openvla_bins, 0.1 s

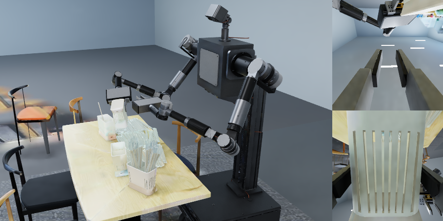R -277 0 2023, 12 79 -60, 99 -13 2, 66. L -146 -72 1876, -45 -36 82, -89 17 -41, 17. Camera 927, 0 -94 -34

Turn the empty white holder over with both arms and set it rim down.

125 134 127 130 135 129 189 128 128 128 128 128 128 52
